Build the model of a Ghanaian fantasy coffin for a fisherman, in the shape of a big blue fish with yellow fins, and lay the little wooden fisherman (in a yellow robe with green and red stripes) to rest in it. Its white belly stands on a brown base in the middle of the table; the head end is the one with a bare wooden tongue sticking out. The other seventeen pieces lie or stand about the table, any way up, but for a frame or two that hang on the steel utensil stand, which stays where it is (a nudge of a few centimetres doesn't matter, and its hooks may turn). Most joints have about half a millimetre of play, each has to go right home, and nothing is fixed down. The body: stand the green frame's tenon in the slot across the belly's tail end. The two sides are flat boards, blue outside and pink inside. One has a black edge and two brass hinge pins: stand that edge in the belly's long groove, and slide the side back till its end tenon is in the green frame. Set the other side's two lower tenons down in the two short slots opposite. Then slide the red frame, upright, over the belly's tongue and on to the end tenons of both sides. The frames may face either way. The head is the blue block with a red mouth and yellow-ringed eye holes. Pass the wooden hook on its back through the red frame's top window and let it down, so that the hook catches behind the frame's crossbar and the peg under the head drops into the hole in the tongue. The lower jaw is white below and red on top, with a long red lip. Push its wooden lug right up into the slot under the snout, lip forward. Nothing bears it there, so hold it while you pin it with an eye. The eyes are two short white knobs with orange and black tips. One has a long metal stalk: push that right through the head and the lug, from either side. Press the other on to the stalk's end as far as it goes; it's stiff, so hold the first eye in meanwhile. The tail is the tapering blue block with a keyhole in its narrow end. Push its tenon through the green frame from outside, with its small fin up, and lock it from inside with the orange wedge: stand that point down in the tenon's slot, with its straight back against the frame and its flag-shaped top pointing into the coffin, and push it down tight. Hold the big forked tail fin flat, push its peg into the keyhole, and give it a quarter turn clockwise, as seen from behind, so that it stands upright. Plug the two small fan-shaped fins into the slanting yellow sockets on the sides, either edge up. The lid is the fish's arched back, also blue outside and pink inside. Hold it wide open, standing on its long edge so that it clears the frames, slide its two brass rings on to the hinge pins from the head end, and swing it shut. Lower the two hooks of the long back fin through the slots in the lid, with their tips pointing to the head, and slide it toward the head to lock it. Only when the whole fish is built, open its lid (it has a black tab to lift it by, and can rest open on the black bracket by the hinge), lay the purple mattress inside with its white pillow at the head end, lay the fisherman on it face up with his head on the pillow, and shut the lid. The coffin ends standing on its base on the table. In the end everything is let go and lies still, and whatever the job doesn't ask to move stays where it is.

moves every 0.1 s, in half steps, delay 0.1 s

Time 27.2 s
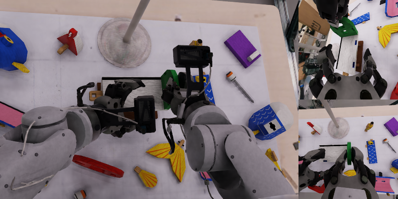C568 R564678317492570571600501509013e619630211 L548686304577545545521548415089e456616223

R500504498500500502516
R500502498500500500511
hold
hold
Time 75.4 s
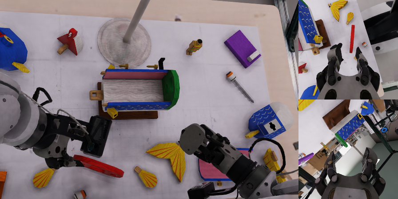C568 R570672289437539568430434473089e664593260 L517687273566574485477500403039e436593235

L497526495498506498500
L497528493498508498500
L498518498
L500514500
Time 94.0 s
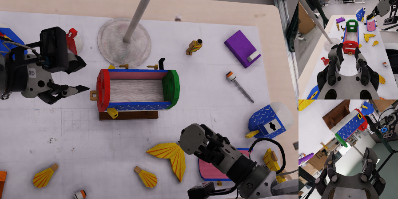C568 R570672289437539568430434473089e664593260 L514667308593532520520501402033e441581256

L484520507484472478500
L485518505485472476500
L485520505484472478500
L485520505484470480500
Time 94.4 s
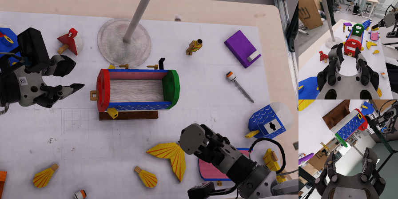C568 R570672289437539568430434473089e664593260 L511670310591520536539486409033e443588252

L484520507486470481500
L485520505486470481500
L483520504486468481500e503534466
L483518504486468481500e501530466
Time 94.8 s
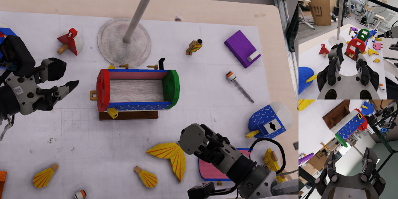C568 R570672289437539568430434473089e664593260 L508674312584511554554471421033e444595248

L481520504485466482500
L481520504487466485500
L483520502487466485500
L483520502487466485500
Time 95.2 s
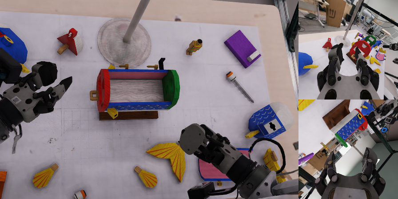C568 R570672289437539568430434473089e664593260 L504677314569508572567457440033e444600242

L485520503487466487500
L485518503487466487500
L485518503487466487500
L483520502486464491500
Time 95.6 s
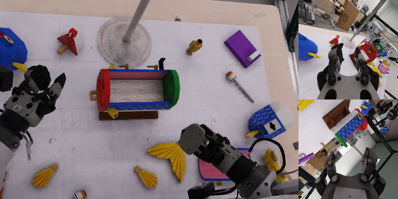C568 R570672289437539568430434473089e664593260 L500681315550509586575446463033e445603238

L483520502487464493500
L485518501488464491500
L483518502488464491500
L483518502487464495500
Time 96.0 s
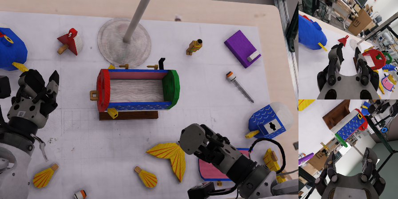C568 R570672289437539568430434473089e664593260 L496685316526516595579439489033e447606235

L481516502486464497500e513518478
L484516500486464497500e515520479
L482518500486462497500
L484516500486464499500
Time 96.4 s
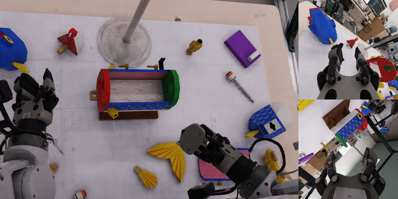C568 R570672289437539568430434473089e664593260 L491689317500525597578439516033e450610232

L484516500486464499500
L482516500485464501500
L484514499485468503500
L490508500491480502500
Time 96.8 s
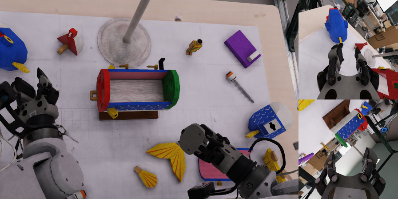C568 R570672289437539568430434473089e664593260 L487692317475535590571444542033e455614231

L492508500494484501500
L486512499491480502500
L486510499489478504500
L488510499489478504500
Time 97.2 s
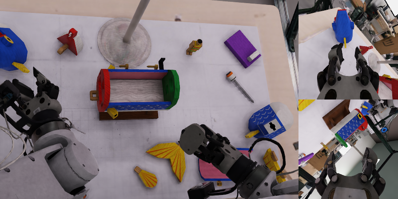C568 R570672289437539568430434473089e664593260 L485694317462540583565448555033e459616231

L486510499491478502500e531518488
L492506498496488501500e519514486
L495506495
L497506497
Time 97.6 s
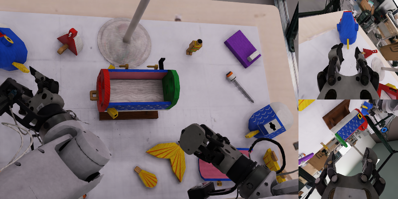C568 R570672289437539568430434473089e664593260 L484695317453543577560452564033e464619231

L496504499
hold
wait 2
L494510507
L492518517
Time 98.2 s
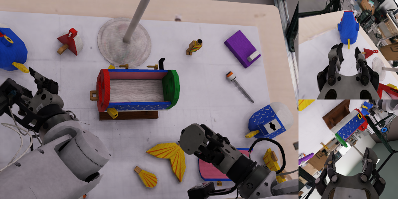C568 R570672289437539568430434473090e664593260 L483696317453544576560452564033e464619231

L491520523
L493518523
L495510513
L497510512
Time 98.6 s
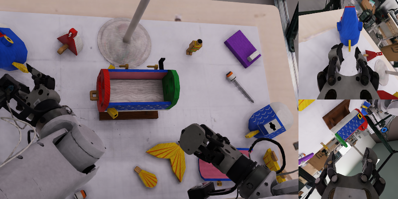C568 R570672289437539568430434473090e664593260 L482700321452544576559452565033e467619233

L497512514
L495512513
L498506508
L499506506
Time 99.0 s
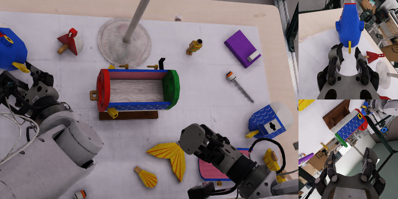C568 R570672289437539568430434473090e664593260 L481702323452544576559452565033e469619235

L498508510498500500500
L497510512
L497508512
L498506508
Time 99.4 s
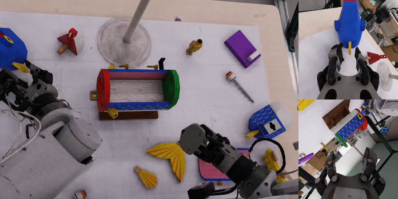C568 R570672289437539568430434473090e664593260 L480703325452544576559453565033e471619236

L499502504500500500467
L502500500500500500467
L502500500500500500480
L502500500500500500494
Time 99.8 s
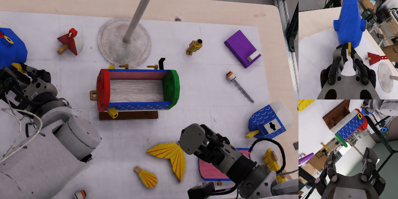C568 R570672289437539568430434473090e664593260 L480704326452544576559453565007e471619237

L502500500500500500494
L500500500500500500494
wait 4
R495496503493506505500 L500486500
R489492506488514508500 L500472500
R478486507483520513500 L500466502
R470488508480522516500 L500466500500498498494
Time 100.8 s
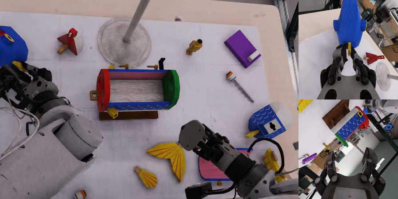C568 R570672291441541570431430482090e664594260 L480701326452544576560453565007e469619236

R463488510480524516500 L503466497493496486494
R461490512480526516500 L508466493487496477494
R457492511480524516500 L510460494486494472494
R456494513480524516500 L512458490484494470494
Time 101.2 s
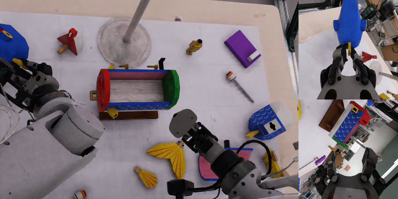C568 R565671293449545573436423503090e660598261 L481695325455553572554452569007e462616234

R456496515480524516500 L514458491482494469494
R454498514480524518500 L513460488482492469494
R456502515480526518500 L515462489483492467494
R455504517480526516500 L515464489483494467494
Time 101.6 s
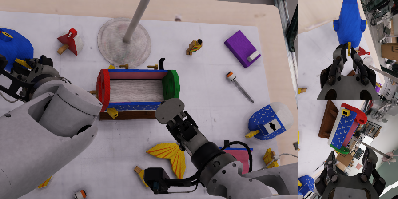C568 R556671296458552575450419529090e652605262 L485687321467573559538453580007e453612232

R456506515480524516500 L515466489482494469494
R458508515480524516500 L515468487482492469494
R462512516481526514500 L517470487482492469494
R462512516481526514500 L517470487482492469494e469470510
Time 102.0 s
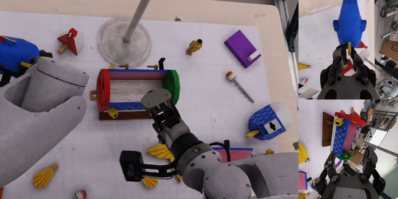C568 R548673300466559573466420549090e644611262 L489682318484587546524458588007e448609230

R462514512480526516500e459534481 L517472487482492469494e467464517
R467516511480526516500e462532477 L516470491484494472494
R476520507481522514500 L521474490482494469494
R480516506483520511500 L523474491482494469494
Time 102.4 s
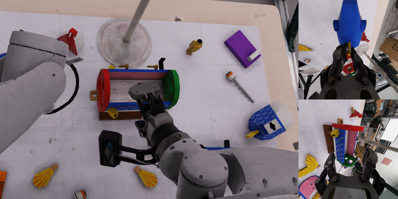C568 R542676302473566570484425565090e636617259 L494677314503595532510468594007e443604232

R489508504490512506500 L522476493482492469494e477466520
R494502501 L524478493482492469494e474460523
L524480495482494471494
L528482492482494471494
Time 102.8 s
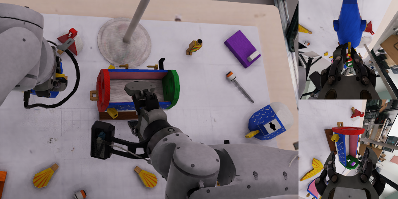C568 R540678303475569568492429570090e633618258 L501673311524595519499481598007e440599235

L532482495482492471494
Re503506486 L531482497485492474494e491478521
Re503508486 L522488501492496482494e489472522
L512494501492498488494
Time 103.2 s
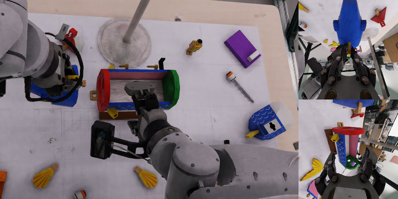C568 R540678303475569568492429570090e633619257 L508670309542590509492494600007e439597237

L515494499492496488494
L516494500492498490494
L510494500495500493494e497482516
L509496504e494478517
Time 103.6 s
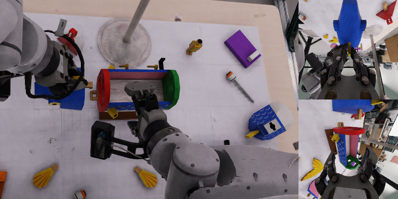C568 R540678303475569567492429570090e633619257 L511669308549587505491500600007e439595239

L508500502
L514500501
L516498503
Re502506490 L510498502e499490512
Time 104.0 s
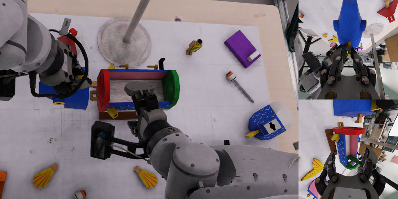C568 R540678303475569568492429570090e633619256 L513669309550587505491500600007e439593241

Re502506490 Le496488509
hold
hold
hold
